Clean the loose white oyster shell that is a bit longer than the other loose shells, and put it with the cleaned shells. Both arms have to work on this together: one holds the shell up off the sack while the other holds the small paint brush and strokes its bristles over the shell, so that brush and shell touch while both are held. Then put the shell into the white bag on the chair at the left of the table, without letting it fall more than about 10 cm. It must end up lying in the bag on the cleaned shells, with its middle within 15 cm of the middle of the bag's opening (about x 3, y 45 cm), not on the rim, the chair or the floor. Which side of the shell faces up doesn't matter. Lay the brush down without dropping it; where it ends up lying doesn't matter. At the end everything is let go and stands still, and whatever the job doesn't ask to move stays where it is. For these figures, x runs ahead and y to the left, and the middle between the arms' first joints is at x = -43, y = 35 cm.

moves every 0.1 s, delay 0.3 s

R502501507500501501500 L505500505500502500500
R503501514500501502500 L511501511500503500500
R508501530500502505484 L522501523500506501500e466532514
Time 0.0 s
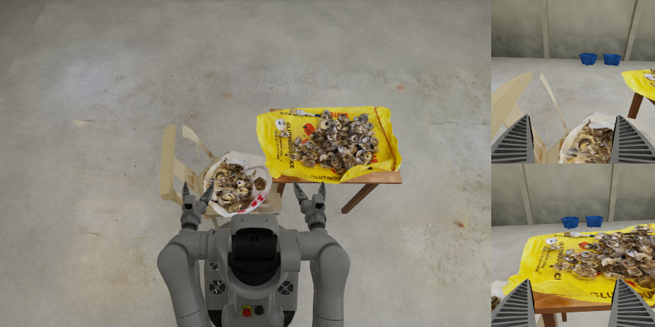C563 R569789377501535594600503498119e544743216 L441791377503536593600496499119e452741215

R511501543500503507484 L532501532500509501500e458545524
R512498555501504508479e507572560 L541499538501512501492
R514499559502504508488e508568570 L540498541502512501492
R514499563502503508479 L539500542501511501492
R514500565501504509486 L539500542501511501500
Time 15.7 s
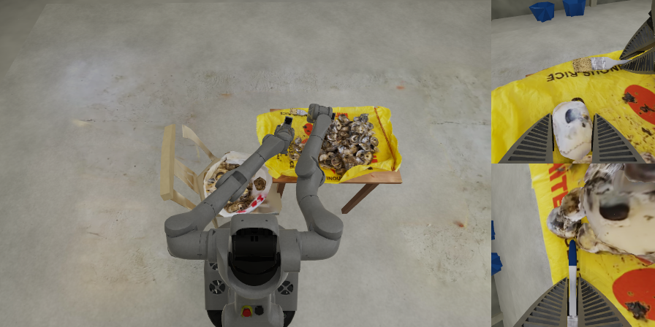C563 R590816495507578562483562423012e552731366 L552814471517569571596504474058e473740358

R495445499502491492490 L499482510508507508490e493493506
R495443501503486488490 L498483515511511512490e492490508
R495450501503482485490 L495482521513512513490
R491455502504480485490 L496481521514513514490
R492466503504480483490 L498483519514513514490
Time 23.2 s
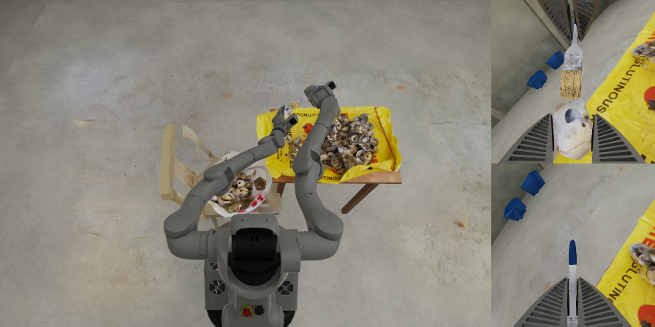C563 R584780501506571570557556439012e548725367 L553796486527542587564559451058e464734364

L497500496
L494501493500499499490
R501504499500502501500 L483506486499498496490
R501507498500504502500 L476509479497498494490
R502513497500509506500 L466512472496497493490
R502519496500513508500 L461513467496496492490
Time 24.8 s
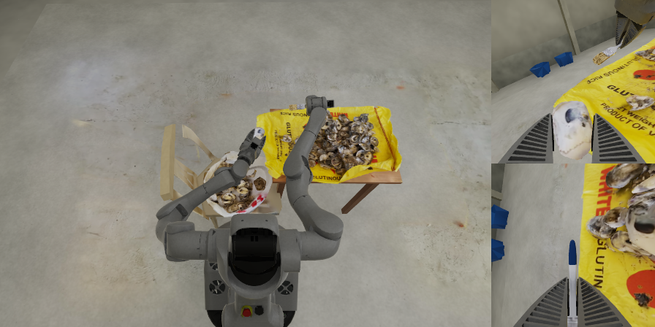C563 R588799495515576563506563423012e541728364 L511798449531537587586527458058e411766333

R500514501500507505500 L461549455484490495490e491511453
R502513503500504503500 L464554453482489495490
R503511505 L467555455483490496490
R504510505 L468553458484491496490
R503509504 L473555466485493498490
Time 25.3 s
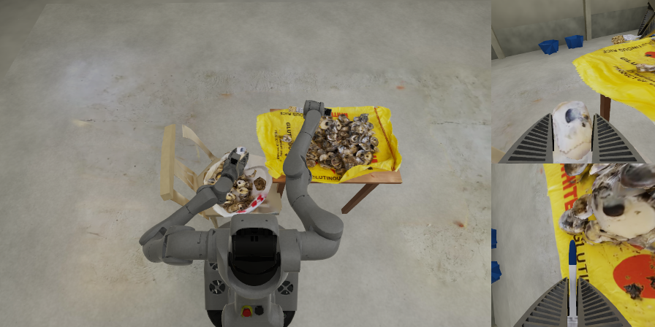C563 R588809494517578560485562423012e542728365 L488814429523549584594509468058e398769309

R503508503 L477557474486495500490e506508482
R503507502 L482555483488498501490e509509490
R503505501 L488555486489500502490
R503503501 L491544492493500502490
R502502501 L495533497496500501490
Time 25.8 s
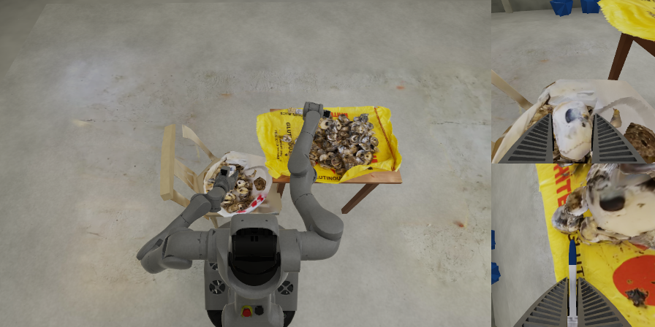C563 R588815495516578560484562423012e547727366 L474841413516569571598499480058e397771298

R503500501 L498520500
R503499500 L499512500
R503499500 L499506500
L499503500
hold
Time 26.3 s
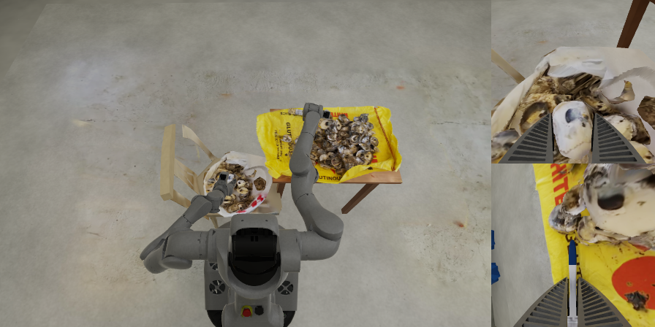C563 R588816495516578560484562423012e548727366 L472856411514574566598499479058e399772298

hold
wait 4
R500500500500500500514 L500500500500500500523
R500500500500500500511 L500500500500500500523
R500500500500500500507 L500500500500500500516
hold
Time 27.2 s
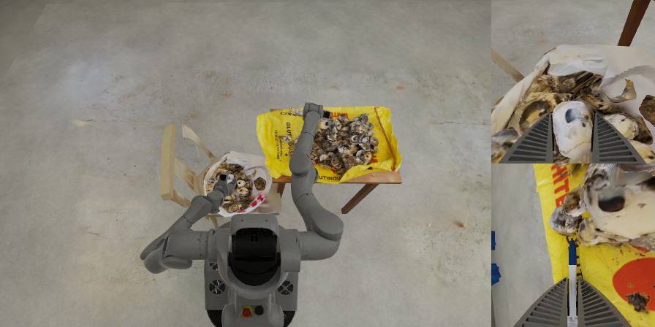C563 R589816496517578560484562423015e548727366 L471857411514574566598499480063e399773298

hold
hold
hold
R500498499 L500496499
R500495497 L500491499
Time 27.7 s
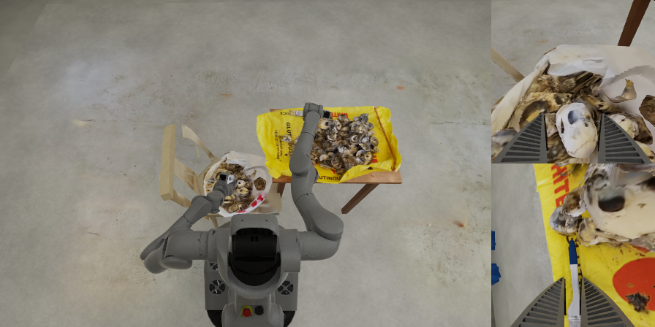C563 R589816496517578560484562423022e547727366 L471857411514574566598499480078e399773298

R497489493 L500480498
R494483491 L502473495501500499500
R499477491 L505463497504501499500
R506474491 L507458498505502499500
R520470493 L508455500506502498500
R530469495 L508455501507502498500e499500487
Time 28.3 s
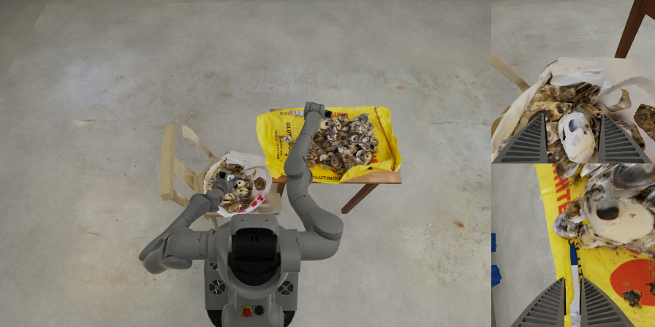C563 R590810492518578559483562423022e543728365 L472845412515571568598499479078e398772296

R529473498 L506468499505502498500e501502488
R522480499 L506480498503502499500
R509489500 L503491498
R503494501 L500497499
R499497502 L498500499
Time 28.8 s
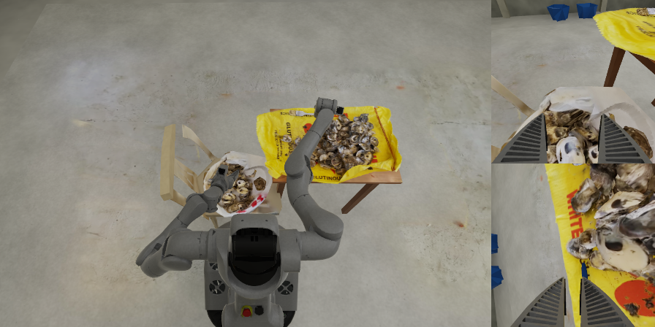C563 R600799489517579559484562423022e543727365 L475827413519564575597499477078e396770293

R499497502 L498500499
R498498502 L498500500
R498498501 L498500499
R498499501
hold
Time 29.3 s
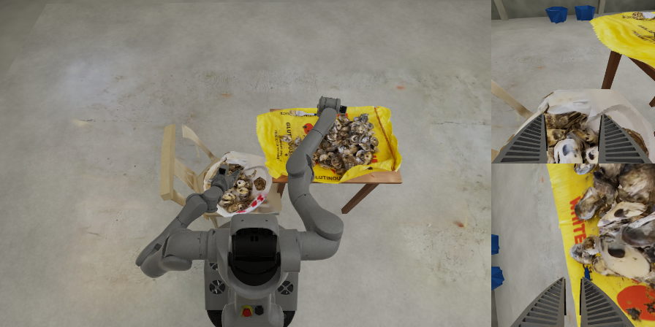C563 R602797489518578560484562423022e544726366 L476825413519563575597499476078e396770292

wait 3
L506494503502500499500
L511487505503500499500
L522470512507501498487
L531457518511502497487
L539454522512502497482e524518515
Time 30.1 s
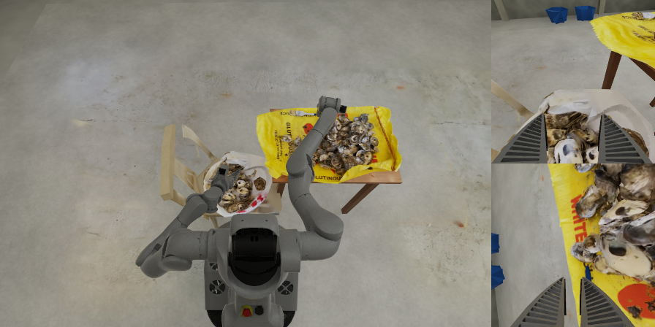C563 R602797489517578560484562423022e544726366 L477824413520562576597499476078e398772293

L542455524511501497490e533522520
L551467526506500497486
L554477529504498498492
L557482533503497499488
L558485533502497499492e571514533
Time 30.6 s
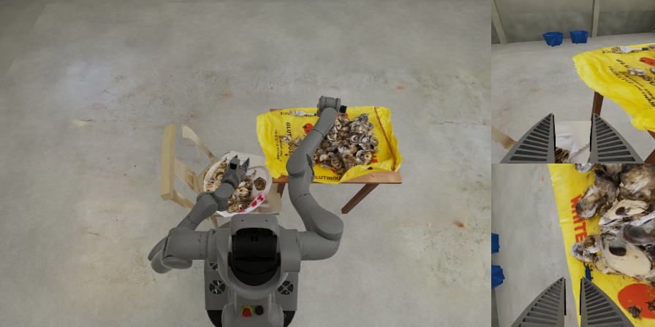C563 R602797489517578560484562423022e544726366 L494807420524550583596499473051e408778299

L560488532501498499489e575509527
L566493525499499498493
L565498523499498499492
L562501524500496500495e564487521
L557503521499497499494e560484516
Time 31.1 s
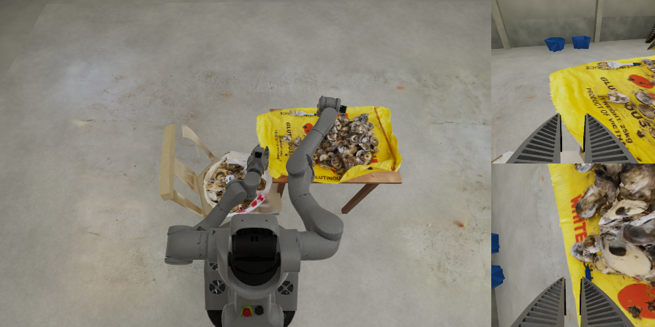C563 R602797489517578560484562423022e544726366 L521803434520549585597499477031e438784315

L559505515498498498500
L542501512
L527498509
L511496506
L505496503
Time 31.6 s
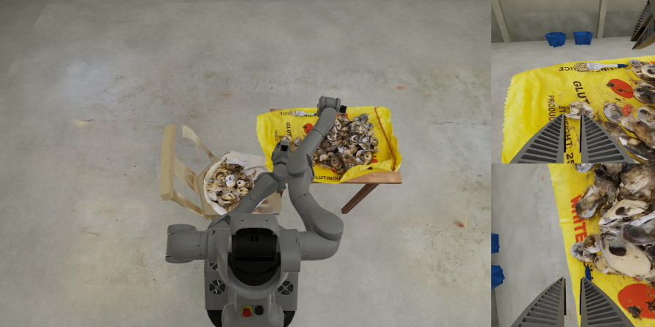C563 R602797489517578560484562423022e544726366 L548807443516551584598499482022e464778324

L501496502
L501496502
L501496502
L501496502
L501498501
hold
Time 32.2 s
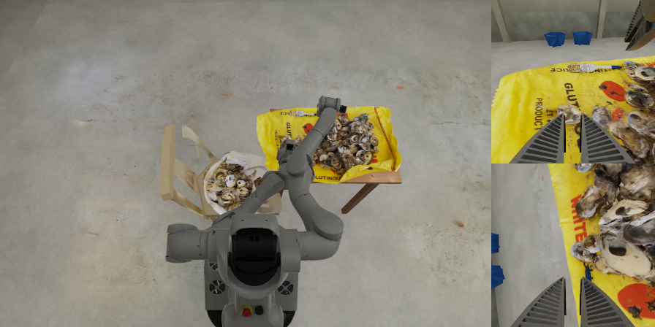C563 R602797489517578560484562423022e544726366 L553807444516551585598498483022e469775327

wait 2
L500504501
L501509501
L501516502500500500495
L501520503500500500495
L500517504
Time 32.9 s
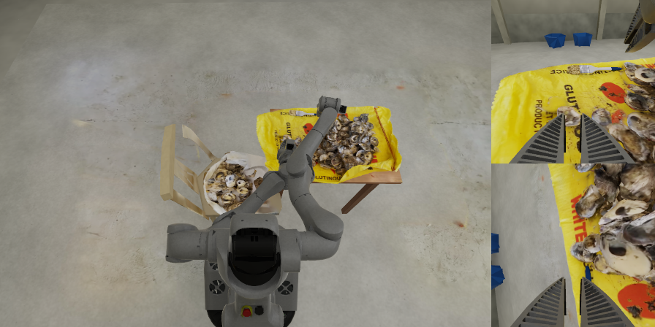C563 R602797489517578560484562423022e544726366 L553807445516550585598498483022e469775327

L500511504
L499505505
L499503506
L498501508
L497500509
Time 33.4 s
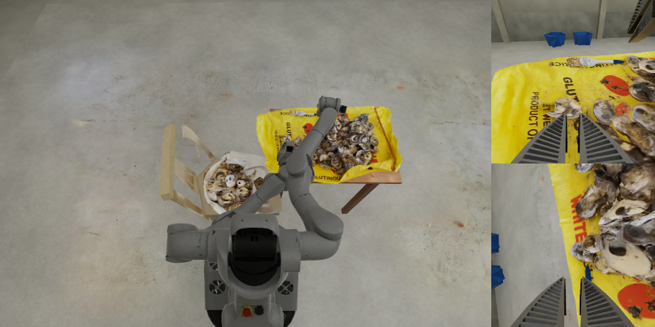C563 R602797489517578560484562423022e544726366 L554814446516550585598498483017e468775328

L497499510e497494512
L497499510499499500500e497493513
L495500511
L496499510
L497500510
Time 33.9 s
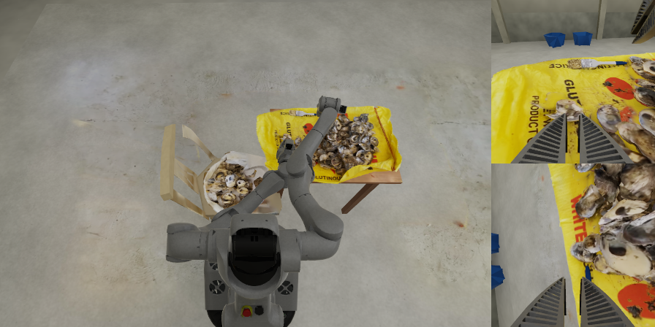C563 R602797489517578560484562423022e544726366 L553814450516550585598499483017e468773331

L498501509500499499500
L499501507
L499500506
L499500504e497496507
Le497497506
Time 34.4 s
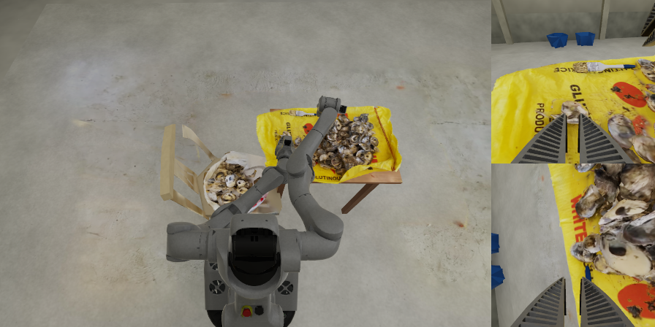C563 R602797489517578560484562423022e544726366 L551814455514550585599499484017e467771335

hold
hold
L501502498
L501502498
hold
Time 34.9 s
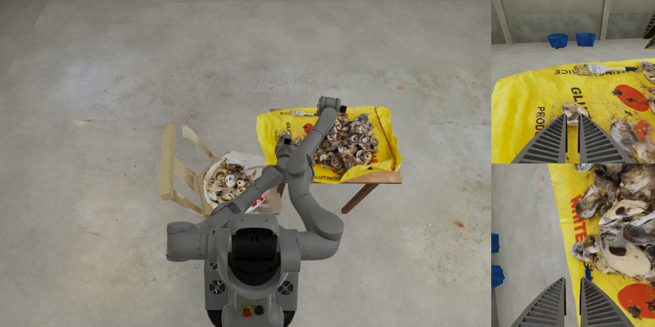C563 R602797489517578560484562423022e544726366 L551813456514550586599499484017e467770337

hold
hold
L499499498
L499497495
L496493491500501500507
L492489487500502500507
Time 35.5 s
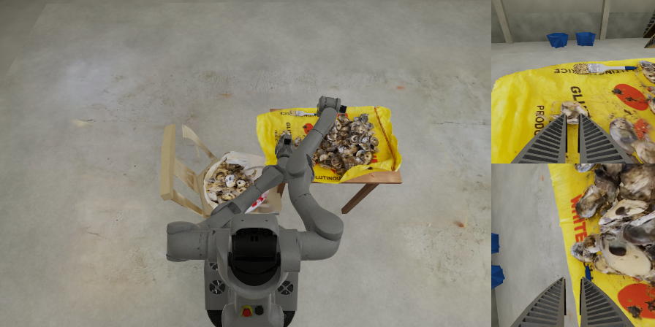C563 R602797489517578560484562423022e544726366 L551813456514550585599499485017e466770336

L484483487500504500515
L479479487501505500512
L474475489501506500518
L475475488501506500513
L479480491501505501512e483509489
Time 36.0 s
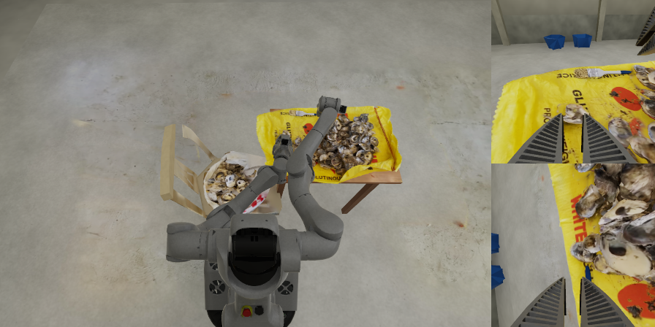C563 R602797489517578560484562423022e544726366 L547806452518549585598498481030e461774333

L486488493501504501506e491508489
L492495496
L496500499
L497501501
L497501501
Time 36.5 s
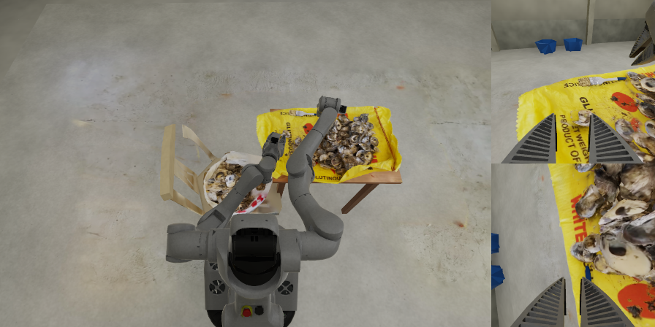C563 R602797489517578560484562423022e544726366 L539796447525548584596498473048e452778329

L497500501
L497500501
hold
hold
hold
hold
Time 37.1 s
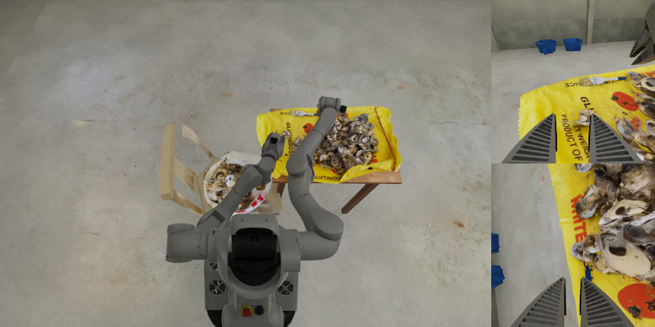C563 R602797489517578560484562423022e544726366 L538796447525548584596499472048e451779329

hold
hold
hold
hold
hold
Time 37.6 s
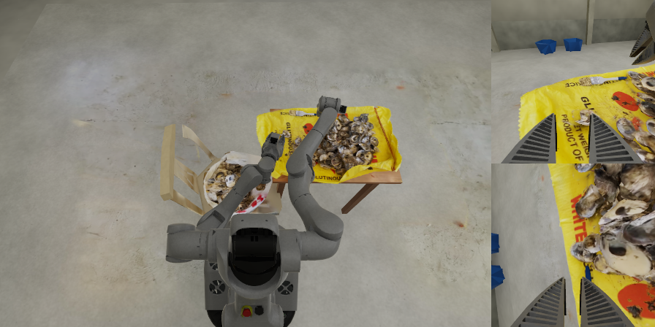C563 R602797489517578560484562423022e544726366 L538796447525548584596499473048e451779329

hold
hold
hold
hold
hold
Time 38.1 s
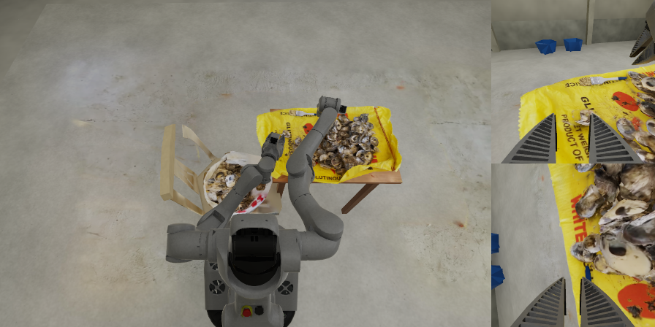C563 R602797489517578560484562423022e544726366 L538796447525548584596499473048e451779329

done
